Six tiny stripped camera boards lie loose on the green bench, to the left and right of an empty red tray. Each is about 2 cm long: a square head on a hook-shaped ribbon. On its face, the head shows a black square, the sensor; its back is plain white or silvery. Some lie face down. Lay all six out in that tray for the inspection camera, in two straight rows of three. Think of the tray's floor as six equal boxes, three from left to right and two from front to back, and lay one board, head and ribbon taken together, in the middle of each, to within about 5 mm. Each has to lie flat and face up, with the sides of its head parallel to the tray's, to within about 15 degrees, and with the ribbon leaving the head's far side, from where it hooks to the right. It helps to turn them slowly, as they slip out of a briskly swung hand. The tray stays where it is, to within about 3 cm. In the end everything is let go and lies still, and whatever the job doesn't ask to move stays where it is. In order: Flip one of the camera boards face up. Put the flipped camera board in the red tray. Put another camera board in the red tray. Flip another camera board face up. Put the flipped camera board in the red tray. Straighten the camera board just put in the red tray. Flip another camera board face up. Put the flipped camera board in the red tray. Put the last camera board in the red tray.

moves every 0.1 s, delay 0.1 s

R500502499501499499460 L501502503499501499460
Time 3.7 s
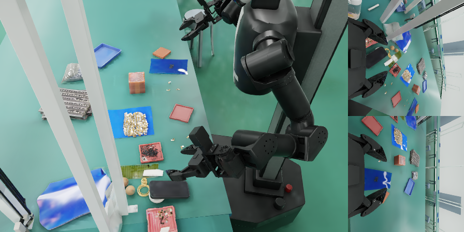C547 R508713596418556495492497600092e623706563 L499716399431558543554502584093e614698413

R500505497501498498460 L502504505498502499460
R502516491503493494460 L506514519495507497460
R503527486505488490461 L510522530492510494461e519480484
R504537480507482487475e511484542 L514531544491515492476e520473475
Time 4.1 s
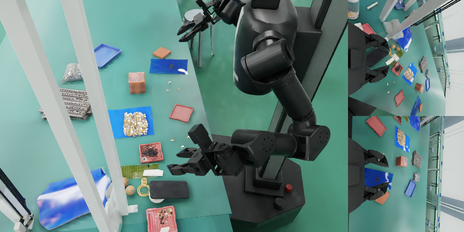C547 R509717593422562490482494598046e624704570 L500721405436563543559506580047e616695411

R504542476508479485485e506481548 L519537550489520490485
R505545475507477485495 L520540554490522490495
R505545474505476486500 L519539556491522490500
R505544476503476488500 L519539556493522491500
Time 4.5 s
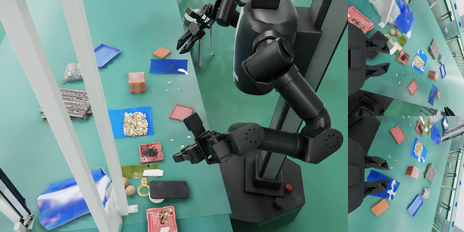C547 R510734583442577475451491587031e624697586 L507736424458578547580507560033e618687400

R504543476502475489500 L519537556494523491500
R504539480501478491500 L518534548496521492500e468496471
R503533483500481492500 L514529541497518493500
R502521489500489495500 L509519525498511496500
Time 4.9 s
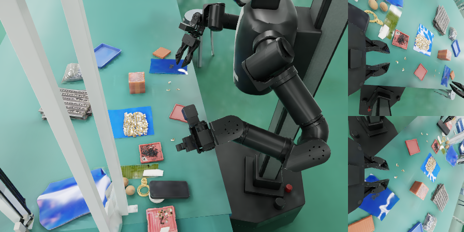C547 R511749574463584460425498566031e619693596 L514750443480584550594501535033e609685390

R500510495500495498500 L504509514499506498500
R500504498 L502504504
hold
hold
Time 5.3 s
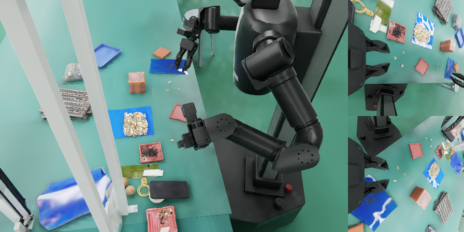C547 R511752573466585459422499563031e616692598 L515752446484585550595500530033e604685387

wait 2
R499500499
R498500499500502501500
R494500498498509505500
R490499496497514509500
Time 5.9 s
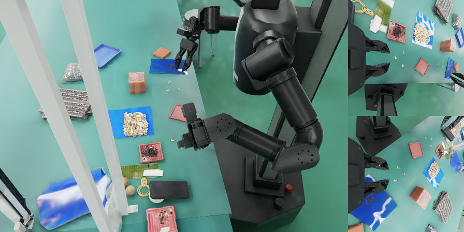C547 R509752573461583460426497567031e618694594 L515752446484585550595500530033e604685387

R489500495495518512500
R486500495493521514500
R487501494490522515500
R486501494488521515500
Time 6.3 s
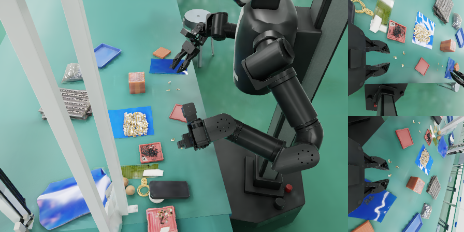C547 R502751571435569468448491585031e626701577 L515752446484585550595500530033e604685387

R488510496487519514500
R489518497487517514500e513501465
R494530498490513510500e507499486
R499540498493508506500
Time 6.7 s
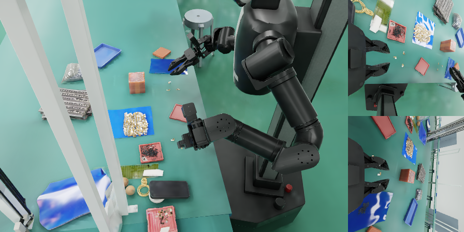C547 R496755570416548476471497595031e631703562 L515752446484585550595500530033e604685387

R501534497496504502500
R501526499e496500513
R498510500e499498516
R501505499
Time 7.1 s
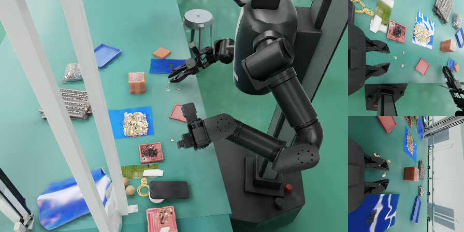C547 R496766569414545477474499597031e630704562 L515752446484585550595500530033e604685387

hold
hold
hold
R500502500500501500500
R501504501500502500500
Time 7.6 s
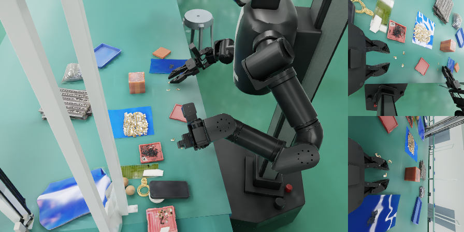C547 R496766569414545477474499597031e630703564 L515752446484585550595500530033e604685387

R501505500e503496512
R501505499e502495518
R503506499
R503506498
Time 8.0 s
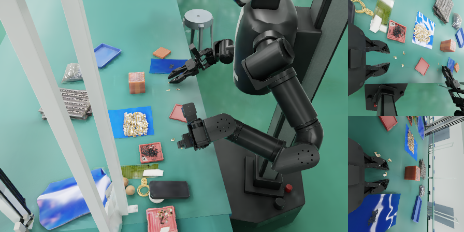C547 R496767569413545478476499597031e630702567 L515752446484585550595500530033e604685387

R502504499
R501503499e501496512
R501503500e500496514
R502504500
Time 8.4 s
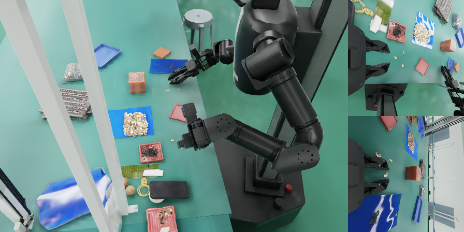C547 R496768569413545479476499597031e630702570 L515752446484585550595500530033e604685387

R501504499
R500503500
R500502500
R500502500e499498508
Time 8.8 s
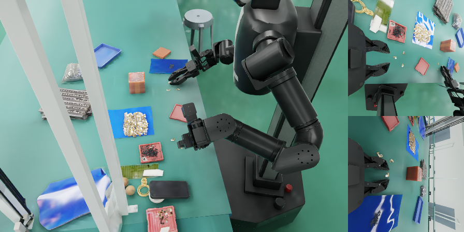C547 R497769569414545478475500597031e630701571 L515752446484585550595500530033e604685387

R500503500e499498509
R500503499
R501504499
R501505500
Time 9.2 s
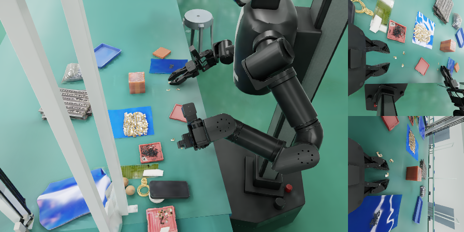C547 R496769569413545478475499597031e630701573 L515752446484585550595500530033e604685387

R500500500
R500500500500500500500
hold
R501502501
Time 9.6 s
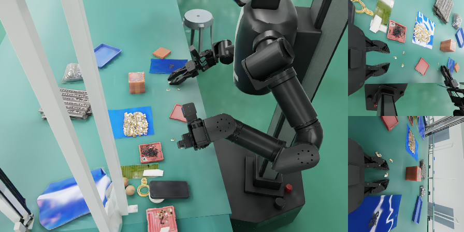C547 R496769569413544478475499597031e630701573 L515752446484585550595500530033e604685387

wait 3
R502501500
R503500500500501499500
R503501500500501499468
R502501500500501499468
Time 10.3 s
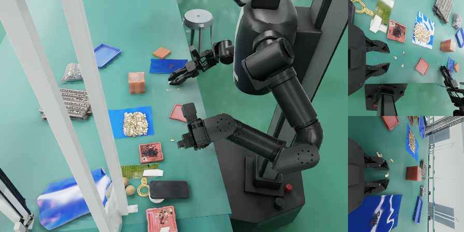C547 R496769569413545479476500597022e630701573 L515752446484585550595500530033e604685387

R501502500500500500477
R501502500500500500485
R501502500500500499485
R501502500500500499485
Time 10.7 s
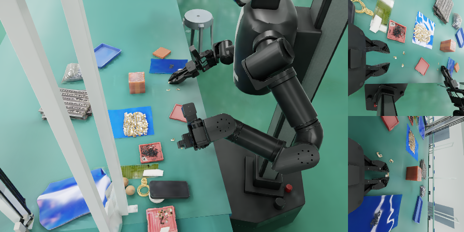C547 R496769569413545479476500597016e630701573 L515752446484585550595500530033e604685387

hold
hold
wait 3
R501496500
R501490500
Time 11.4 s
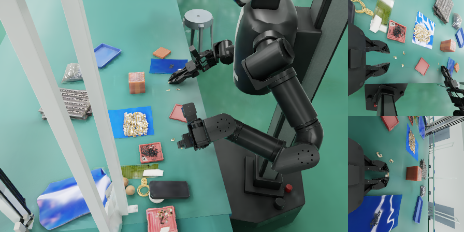C547 R496769569414546479476500597016e631700573 L515752446484585550595500530033e604685387

R501480500507498501490
R498471501513495503490
R497473499523490505490
R498479498531486505490
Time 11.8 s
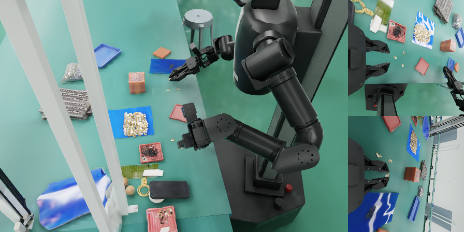C547 R497762570414548483470480593016e633697578 L515752446484585550595500530033e604685387

R499488494534483504490
R498493495536482504490
R498496494536481503490
R497494493536481502490
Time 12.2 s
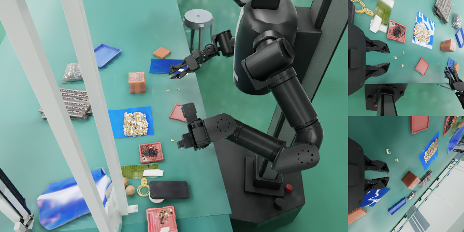C547 R497760571416553489452437561016e631692589 L515752446484585550595500530033e604685387

R497494493536480502490
R497494492535479501490
R498496493535479500490
R497495492535479500490e482494516
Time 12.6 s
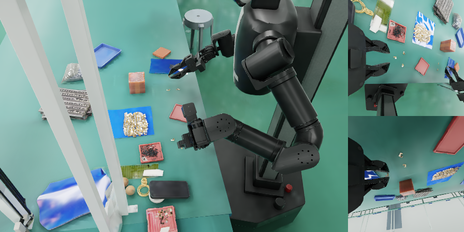C547 R497760571419558496442419505016e624688599 L515752446484585550595500530033e604685387

R498496493535479499490
R498498495535479498490
R498498497535478497490
R498498497535478496490
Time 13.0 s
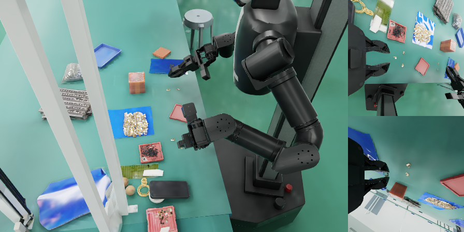C547 R497759570421562503446434447016e617685605 L515752446484585550595500530033e604685387

R497498498534478496490
R497498497534477495490
R496501499533478495490
R495504498531479495490
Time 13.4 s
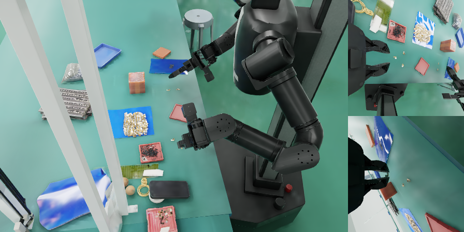C547 R497760570425565510466475409016e609682610 L515752446484585550595500530033e604685387

R497512498522484496490
R496517499515489498490
R499517498508495498490
R499513497
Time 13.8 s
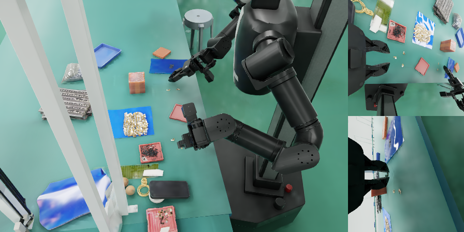C547 R496767570426566514481500402016e604683610 L515752446484585550595500530033e604685387

R502507497500499500516
R506504497500499500516
R509501496500500500514
R510499496500500500506
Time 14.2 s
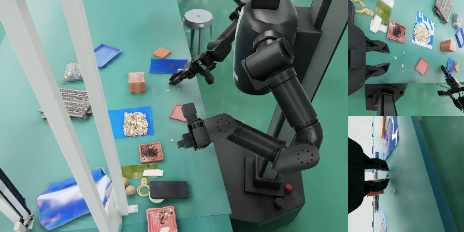C547 R497769570426565515481500402029e604684609 L515752446484585550595500530033e604685387

R507499495
R504500497
R501499498
R501499498
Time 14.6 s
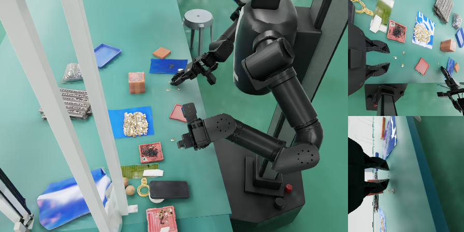C547 R499769569426565514481500402030e605684609 L515752446484585550595500530033e604685387

R500499497
R500499497
R500499498
hold
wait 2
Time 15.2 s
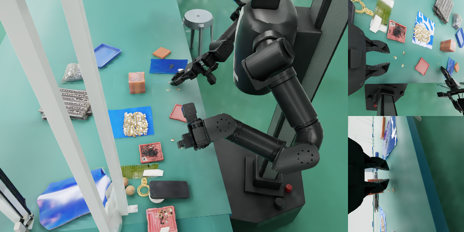C547 R499768569426565514482500402030e605684609 L515752446484585550595500530033e604685387

hold
R500496500
R500493500
R500488501494503498500
R499485501488505496500
R496484501480511494500
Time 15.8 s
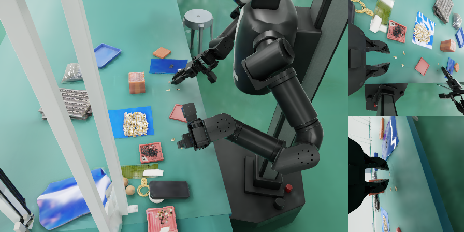C547 R500765568429569511478492403030e605681611 L515752446484585550595500530033e604685387

R497488501474516490500
R496492501471519488500
R495494503471520487500
R495497504473522485500
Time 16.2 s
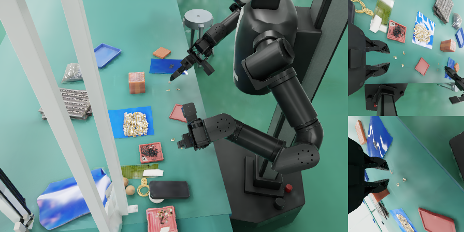C547 R500763567444582495450461422030e604678613 L515752446484585550595500530033e604685387

R494498506474523484500
R492497504475524483500
R493498505476524481500
R493497503478524480500
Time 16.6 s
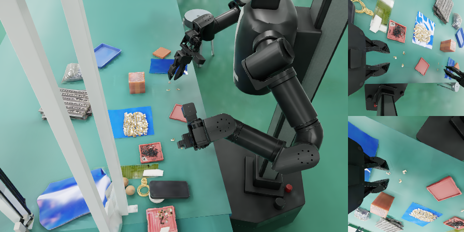C547 R500763567463590477418457461030e601681611 L515752446484585550595500530033e604685387

R493497504479525479500
R493500502481525478500
R493503503482524476500
R493506500486520480500
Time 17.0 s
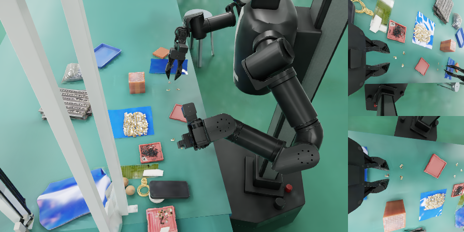C547 R500764567484591461401484503030e594687606 L515752446484585550595500530033e604685387

R492509502490516484500
R496509500494509491500
R497507501498504496500
R499504500
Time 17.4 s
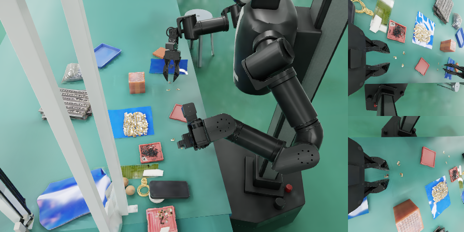C547 R498767568491588454402499518030e588690602 L515752446484585550595500530033e604685387

hold
hold
hold
R498502501500499500500
R496505502500498500500
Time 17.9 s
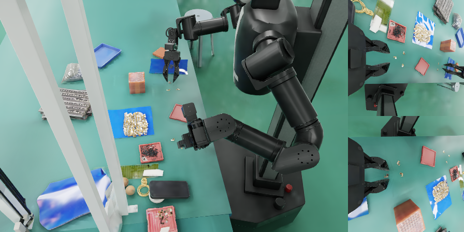C547 R498768568491588454402500518030e587691602 L515752446484585550595500530033e604685387

R497505502
R499504501
R500503501500500501469
R500502500500500501469
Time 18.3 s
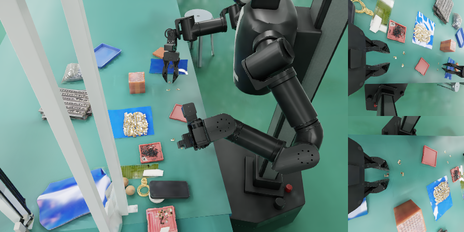C547 R497769568492588454401499516022e586691601 L515752446484585550595500530033e604685387

R501502501500500500478
R500501501500500500487
R500501501500500499487
R501501501500500499487
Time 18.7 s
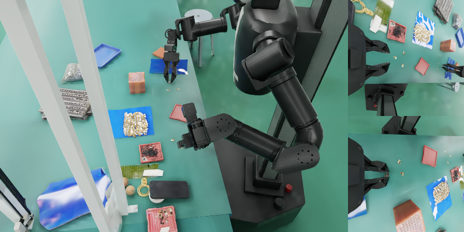C547 R497769568492588453401499516013e586691601 L515752446484585550595500530033e604685387

hold
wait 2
R500497500
R501493499
R502486488500501500490
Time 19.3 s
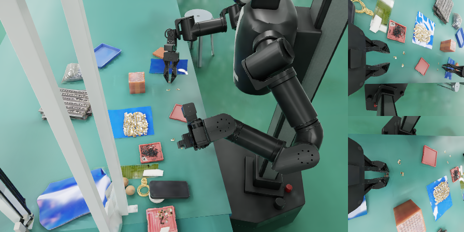C547 R497769568492588454401500517013e586691601 L515752446484585550595500530033e604685387

R504481475500502501490
R508483456499502501490
R510487443499503501490
R512492432499503501490
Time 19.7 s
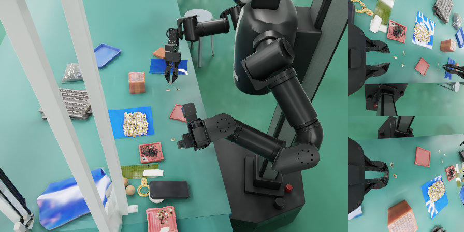C547 R499763555489589455403500523013e589694598 L515752446484585550595500530033e604685387

R514496429499503501490
R514497429498503500490
R514497429498503500490
R512499433499503501490
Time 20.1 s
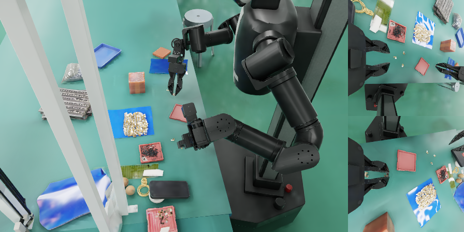C547 R504763529486589456405500530013e589701588 L515752446484585550595500530033e604685387

R513502436498502501490
R510506453
R508509468499501500490
R503509486
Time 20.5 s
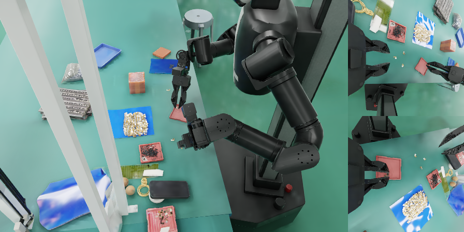C547 R507765511483588456406499533013e588706578 L515752446484585550595500530033e604685387

R503506492
R500504498
R500503498
R500501498
